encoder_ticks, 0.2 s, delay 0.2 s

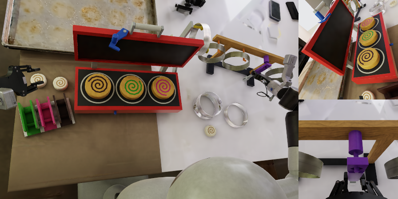R joints 54 88 -51 -76 91 42 -5, 515 -636 124, 73 -20 -65, -26 -97 0, 26. L joints -90 92 84 -91 -47 -18 -63, 439 339 211, 49 -74 -47, -80 -17 -57, 34. Camera 153 203 864, 29 -31 -91, -11 -95 29
2658,3052,1466,1182,3086,2522,1993,26,1029,3100,3005,1016,1517,1849,1332,34

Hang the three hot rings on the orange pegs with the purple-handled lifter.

2661,3039,1468,1195,3075,2519,1996,0,1029,3100,3005,1016,1517,1849,1332,34
